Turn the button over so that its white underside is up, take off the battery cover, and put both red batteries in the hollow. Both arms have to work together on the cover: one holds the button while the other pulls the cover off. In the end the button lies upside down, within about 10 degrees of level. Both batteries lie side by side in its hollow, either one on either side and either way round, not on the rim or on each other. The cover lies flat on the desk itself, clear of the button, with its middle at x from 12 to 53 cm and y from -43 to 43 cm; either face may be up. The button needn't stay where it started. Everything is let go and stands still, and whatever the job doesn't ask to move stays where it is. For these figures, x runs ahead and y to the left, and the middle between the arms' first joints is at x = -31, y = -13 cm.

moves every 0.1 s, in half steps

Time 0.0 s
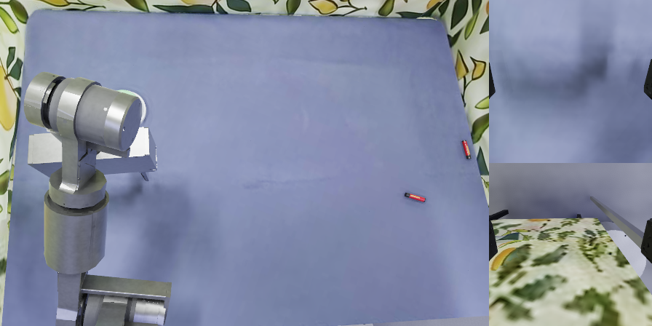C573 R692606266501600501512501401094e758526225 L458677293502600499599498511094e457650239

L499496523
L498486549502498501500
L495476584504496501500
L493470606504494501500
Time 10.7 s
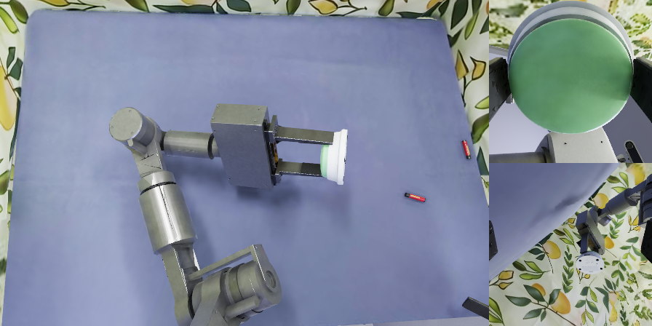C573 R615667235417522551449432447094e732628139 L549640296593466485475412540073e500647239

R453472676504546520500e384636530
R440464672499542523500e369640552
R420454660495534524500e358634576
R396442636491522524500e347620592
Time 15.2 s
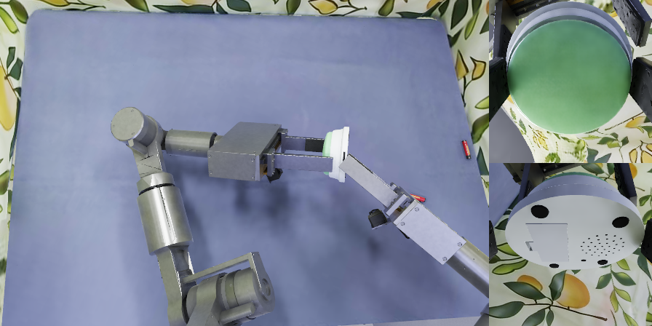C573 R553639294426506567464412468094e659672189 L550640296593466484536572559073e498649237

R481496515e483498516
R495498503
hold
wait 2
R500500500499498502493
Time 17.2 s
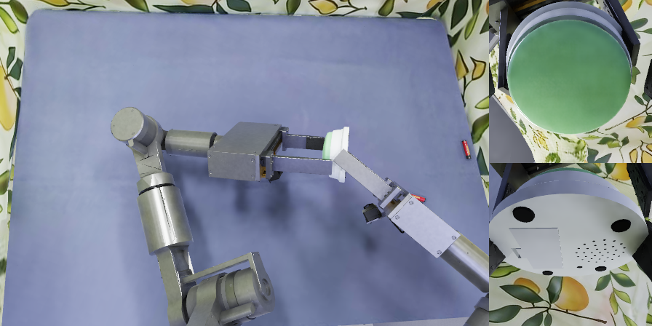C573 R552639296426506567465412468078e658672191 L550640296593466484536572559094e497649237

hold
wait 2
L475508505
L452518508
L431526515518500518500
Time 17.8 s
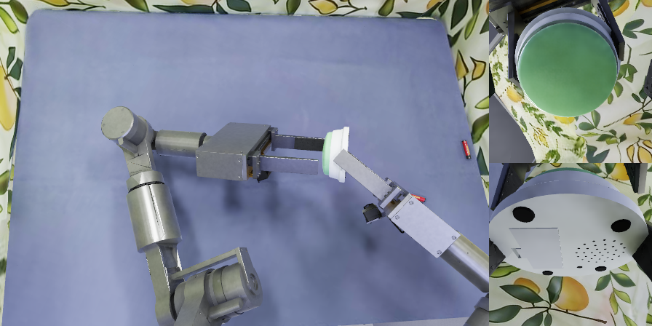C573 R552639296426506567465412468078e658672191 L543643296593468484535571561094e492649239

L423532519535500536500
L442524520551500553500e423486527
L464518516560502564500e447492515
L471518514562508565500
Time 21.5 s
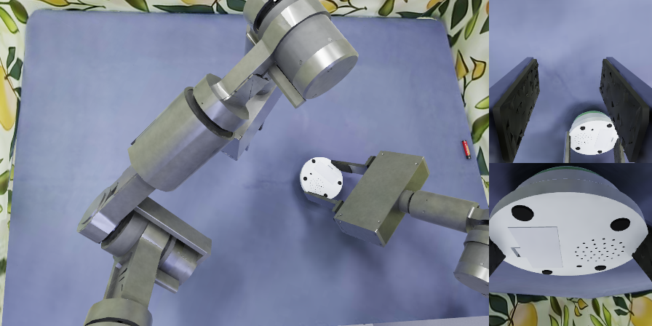C573 R557681295448578535440495420078e645665224 L517655308505600496553501585037e472621265

R516512488500478479490e491490524
R509506492501488490490e496494513
R503502497e499498504
hold
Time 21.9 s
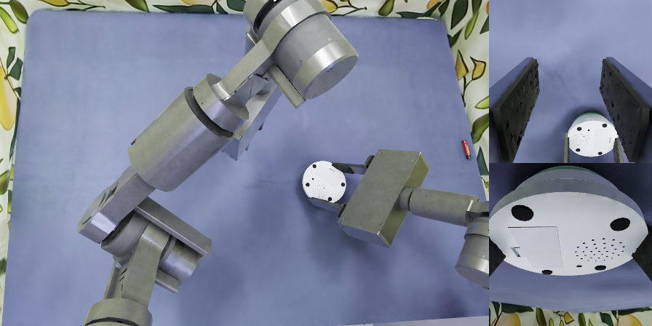C573 R558682294451581532446500416078e644664227 L517655308505600496553501585037e472621265

hold
hold
hold
R500500500500500500517
R500500500500500500517
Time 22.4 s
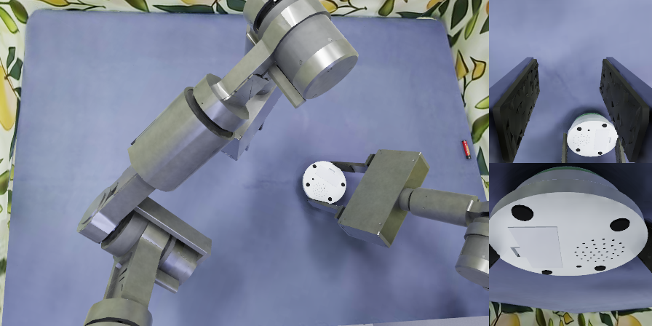C573 R558682294451581532446500416089e643664227 L517655308505600496553501585037e472621265

R500500500500500500509
hold
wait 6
R512478495e498498506
R535440488e495494515
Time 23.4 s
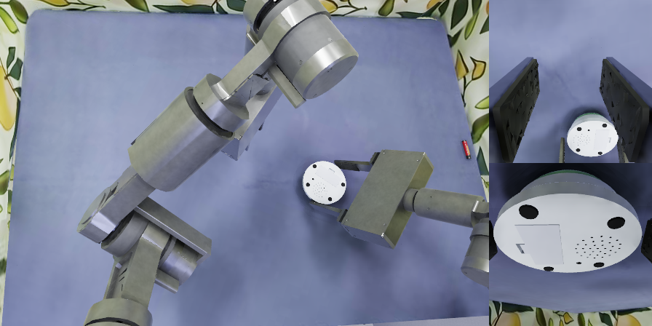C573 R561679293451581531446500416094e643664228 L517655308505600496553501585037e472621265

R539434487502500499500e495492517
R519466493e497496510
R504492499
hold
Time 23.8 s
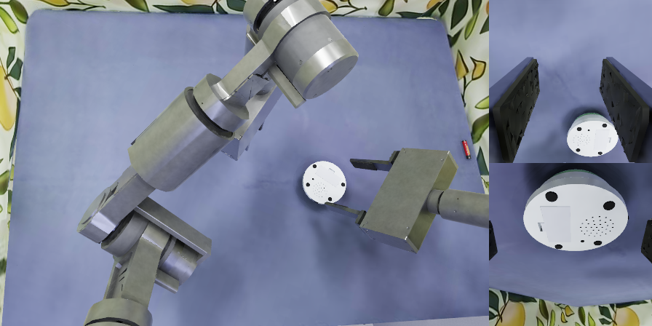C573 R565673292451581532446501416094e643663230 L517655308505600496553501585037e472621265

hold
hold
R500500500500500500460
R500500500500500500460
R500500500500500500460
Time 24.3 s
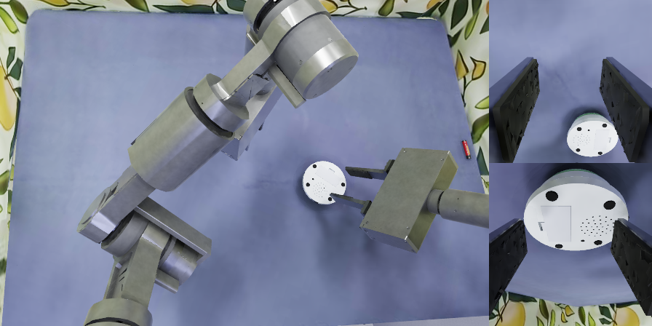C573 R565672292451581532446501416048e643663230 L517655308505600496553501585037e472621265

R500500500500500500460
R500500500500500500460
R500500500500500500480
hold
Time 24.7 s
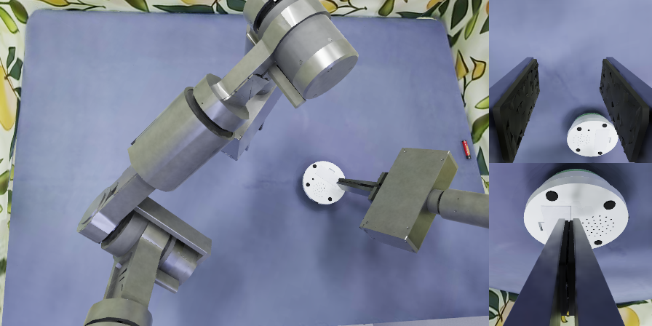C573 R565672292451581532446501416000e643663230 L517655308505600496553501585037e472621265

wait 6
R498506508e501500498
R496520520e501502496
R496522522e501502496
R498512512e501502498
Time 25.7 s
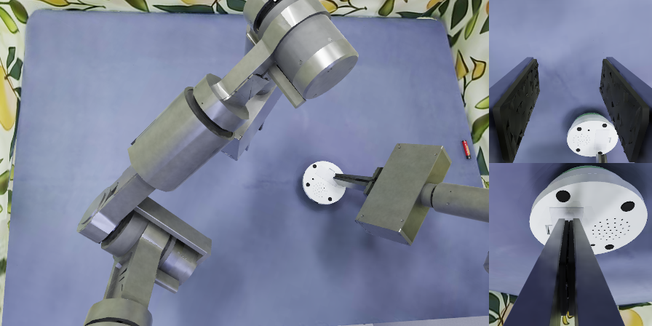C573 R564675295451581532446501416000e643663229 L517655308505600496553501585037e472621265

R499502502
R500500500
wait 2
R500512500e506504493
R500532500e515510484
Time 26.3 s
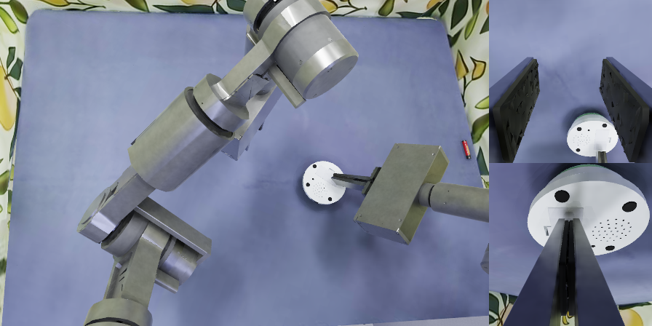C573 R563677295451581532446501416000e643663229 L517655308505600496553501585037e472621265

R502538501e516512482
R502522499e510506488
R502508499
R504508499
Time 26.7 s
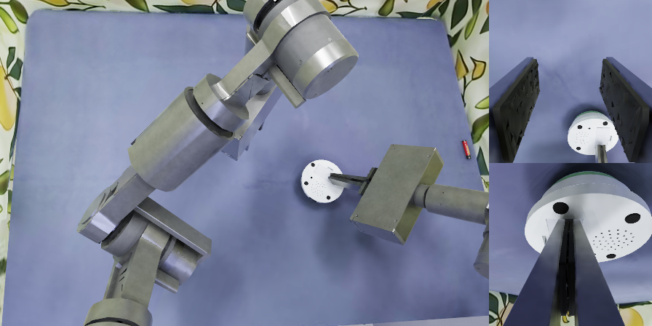C573 R562678296449580533446501416000e645664227 L517655308505600496553501585037e472621265

R503508497
R502506499
R502506499
R505508497
R504506499
R502506499
R503506497
R503506497
R504506499
R504508499
R503506497
R503506497 L523510494
R503508497 L548518487
R504506499 L582528479
R504506499 L604538473
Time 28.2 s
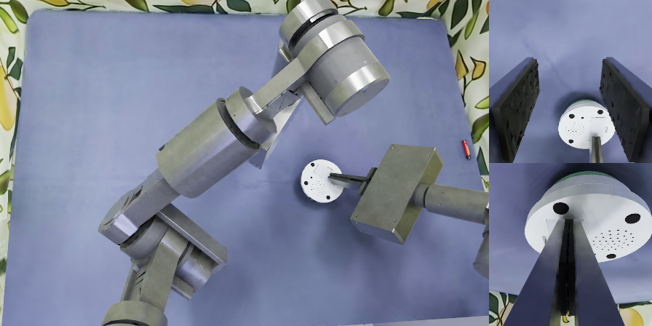C573 R562678296449579533446501416000e645664227 L529659306505600497552500585037e479623265

R503506497 L613542471
R503506497 L613542471e561502493
R503508497 L597534475e549494498
R505506497 L579528480
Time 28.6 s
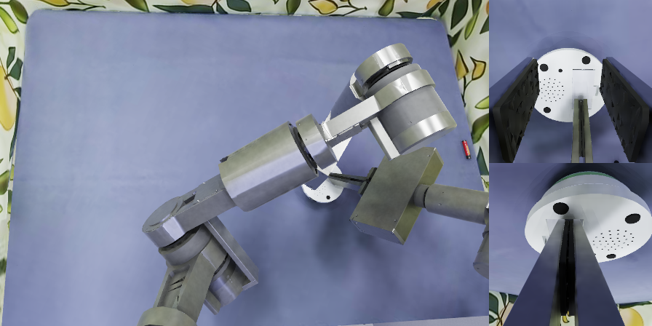C573 R562678296449579533446501416000e645664227 L550667300505600497553500585037e491624263

R504506499 L555520485
R502508499 L539514489
R503508497 L518506495
R503506497 L504502499e497494503
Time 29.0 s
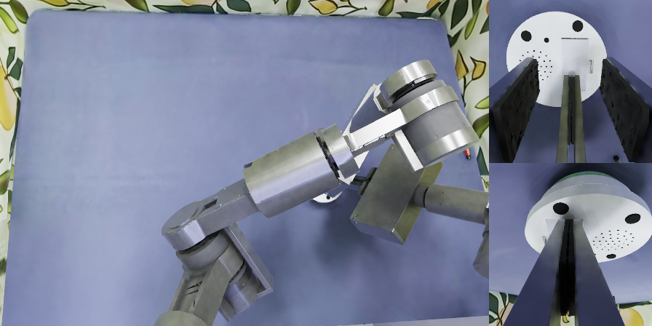C573 R562678296449579533446501416000e645664227 L557670298505600496553501585037e497624262

R505506497 Le494494505
R505506497
R502506499
R502506499
R503506497
R505506497
R505506497
R503508497
R503508497
R503506497
R504506499
R504506499 L495520509
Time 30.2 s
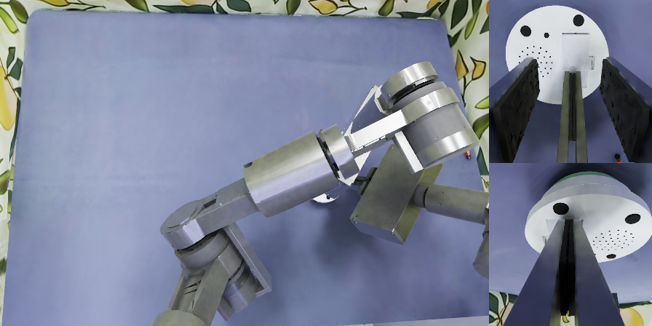C573 R562678296449579533446501416000e645664227 L557670298505600496553500585037e496624262

R503506497 L488540517
R503506497 L488538513
R505506497 L492530506
R505506497 L497524503
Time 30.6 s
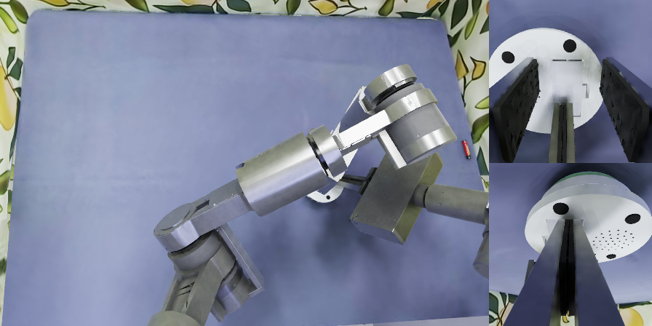C573 R562678296449579533446501416000e645664227 L556677301505600497553500585037e494626261

R503508497 L499520502
R503506497 L500512500
R504506499 L500504500
R503508497
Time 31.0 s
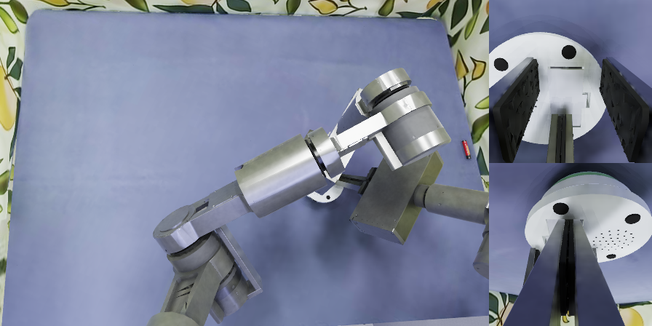C573 R562678296449579533446501416000e645664227 L556679301505600496553500585037e494626261

R503506497
R504506499
R505506497
R503506497
R503506497
R503506497
R504508499
R504508499
R503506497
R503506497
R505506497 L500500500500502500494
R503506497 L500500500500502500494
R503506497 L500500500500500500488
R505506497 L500500500500500500488
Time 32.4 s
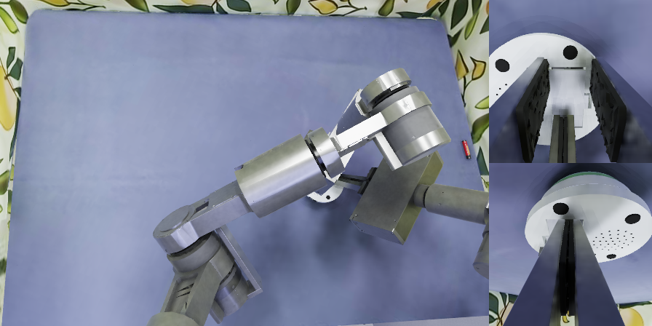C573 R562678296449579533446501416000e645664227 L555679301505600496554501584022e494626261

R505508497 L501500498500500500488
R503508497 L502500501500500500489
R502506499 L499500502500500500489
R503506497 L500500500500500500494
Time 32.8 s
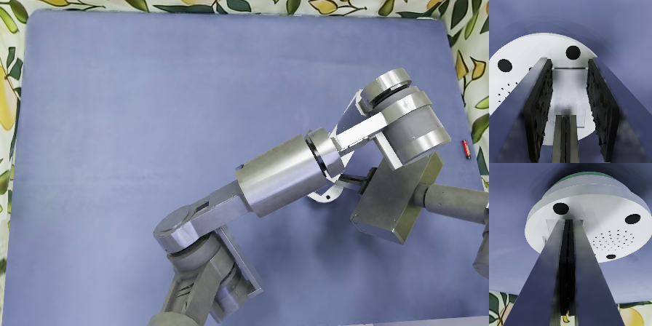C573 R562678296449579534446501416000e645664227 L555679301505600496554501584020e494626261

R505506497 L502500501500500500494
R505506497 L502500501501498498494
R503506497 L500500500501498498504
R502506499
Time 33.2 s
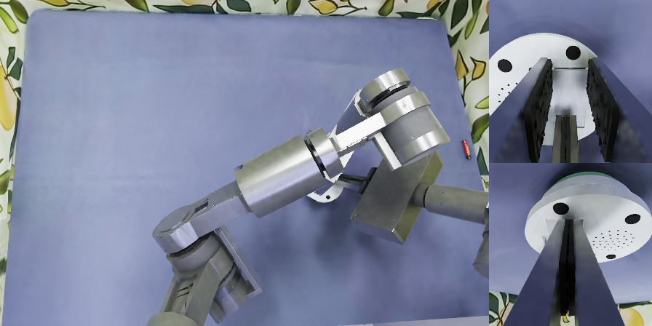C573 R562678296449579534446501416000e644664227 L555679301505600496554501584020e493627261

R503506497
R505506497
R505506497
R503508497
R503506497
R503506497
R505508497
R505506497
R503506497
R503508497
R499490496e491496503
R489456486e471486514
R488448484e468482517
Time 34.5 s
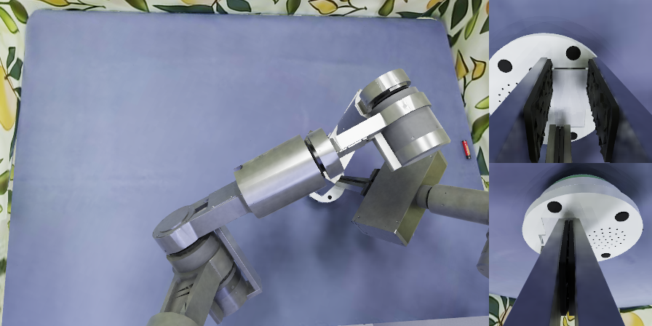C573 R563675294452581532446501416000e642663228 L556679301506600496553500585020e493627261

R490472491e483490507
R496494499
hold
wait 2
R502500501500500500540
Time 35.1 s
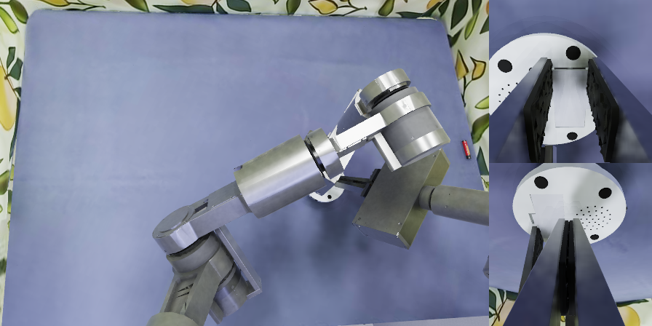C573 R561673293451581532446501416007e640662229 L556679301506600496553500585020e493627261

R502500501500500500540
R500500500500500500540
R500500500500500500540
R500500500500500500540
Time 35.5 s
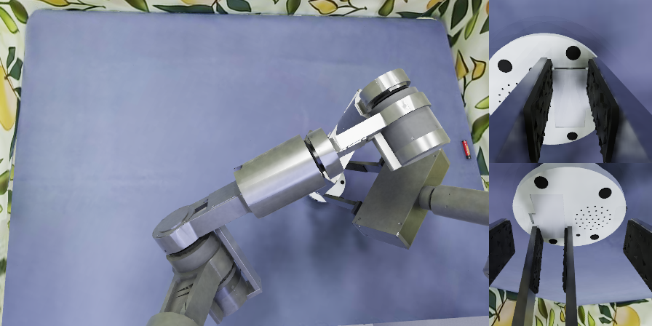C573 R561673293451581532446501416078e640662229 L556679301506600496553500585020e493627261

R500500500500500500524
R500500500500500500508
hold
hold
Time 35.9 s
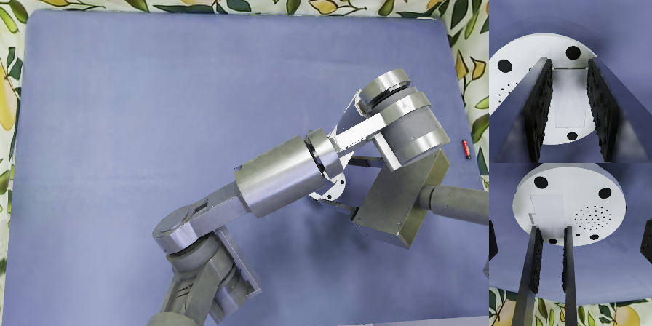C573 R561673293451581532446501416093e640662229 L556679301506600496553500585020e493627261

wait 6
R493520504e506504493
R484560512e518512480
R486572511e521514477
R495540503e512508487
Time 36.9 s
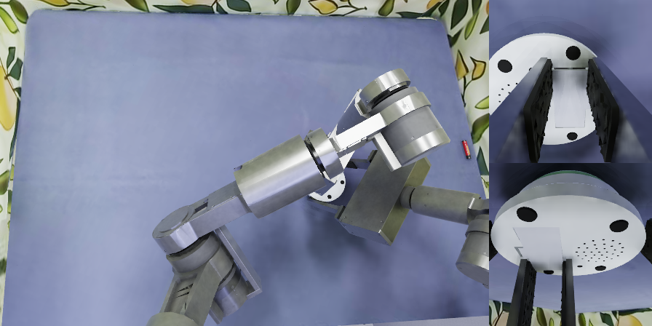C573 R559682295451581532446500416093e642664226 L556679301506600496553500585020e493627261

R500508500
hold
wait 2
R498500499500500500493
R500500500500500500493
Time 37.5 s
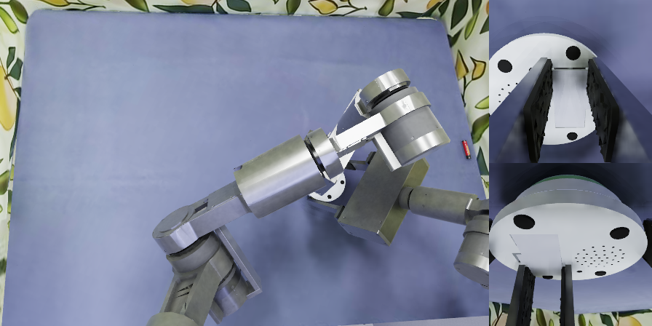C573 R559683295451581532446500416088e643664226 L556679301506600496553500585020e493627261

R500500500500500500486
R500502500500500500486
R500500500500500500486
R500500500500500500486
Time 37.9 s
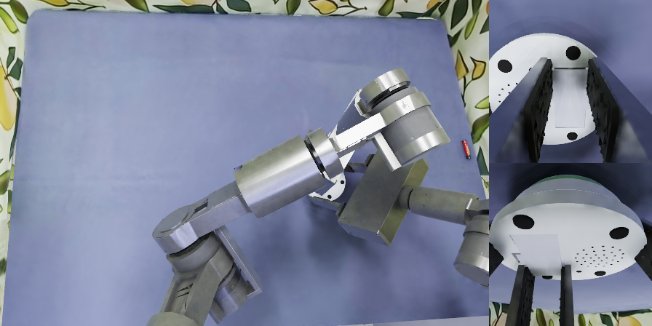C573 R559683295451581532446500416078e643664226 L556679301506600496553500585020e493627261

R500500500500500500493
R500500500500500500493
R500500500500500500493
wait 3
L500494500
L500488500
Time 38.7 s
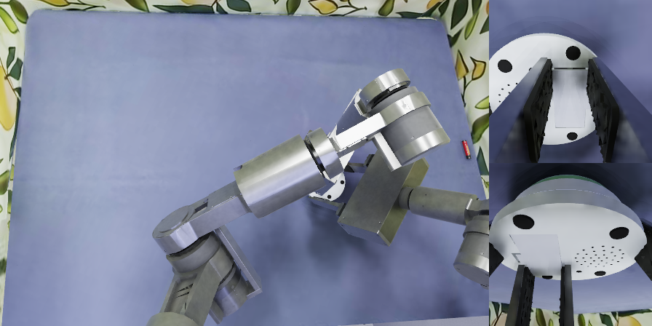C573 R559683295451581532446501416078e643664226 L556679301506600496553500585020e493627261

L500486500
L500486500
L500478500
L500472500
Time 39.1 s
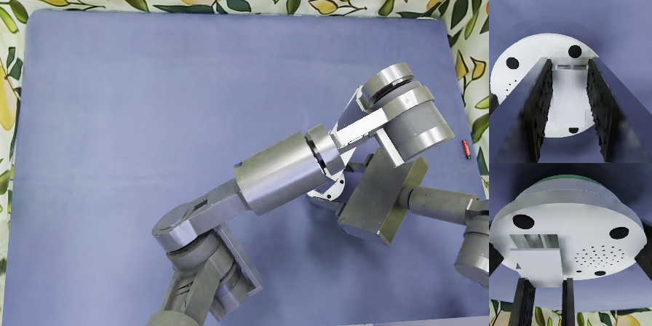C573 R559682295451581532447501415078e643664226 L555675301505600496553501585020e494625262

L502470501
L502474501
L500484500
L500496500
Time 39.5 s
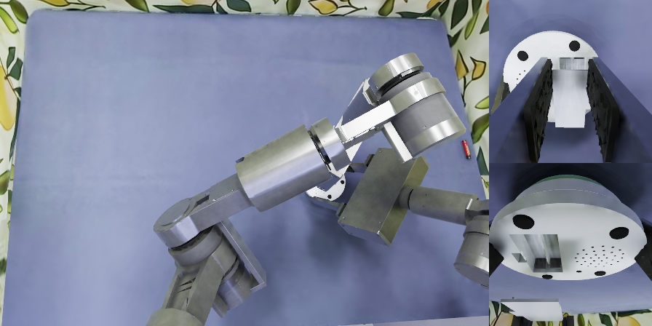C573 R559683295451581532447501416078e643664226 L555671301505600496553501585020e494623263

hold
hold
L480500504
L458502508
L424506517
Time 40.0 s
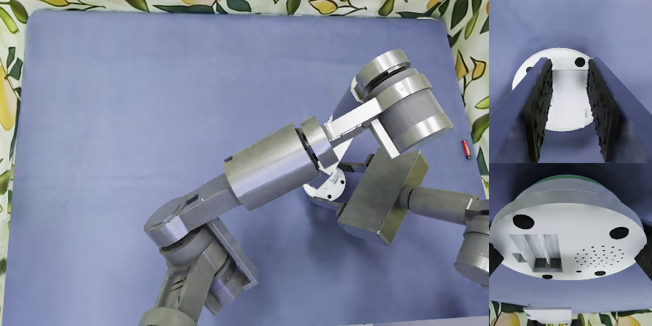C573 R559682295451581532447501416078e643664226 L549671302506600496553500585020e489624263

L402508521
L397520521
L402530521
L429550514
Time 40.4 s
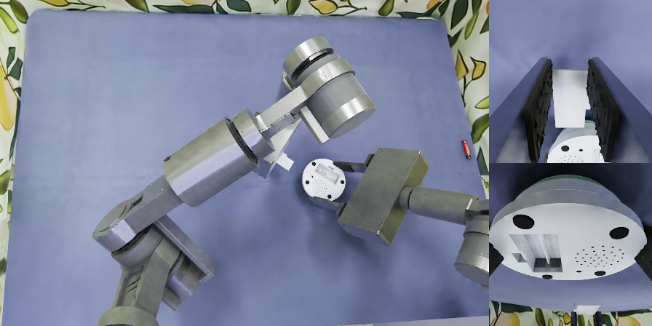C573 R559682295451581532447501416078e643664226 L529676307505600497553500585020e474628262

L458564508
L479554502
L487540502
L495530503
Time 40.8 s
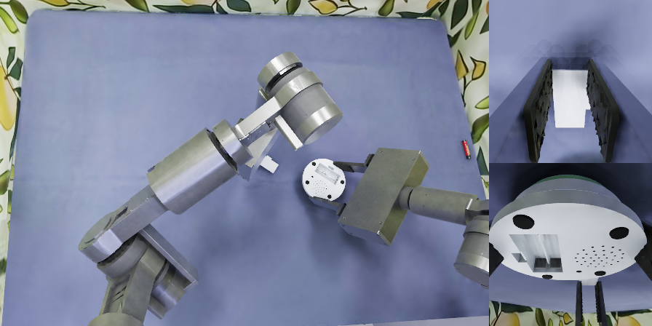C573 R559682295451581532447501416078e643664226 L525686308506600496553500585020e470632259

L498524499e510516488
L500512500e509512492
hold
hold
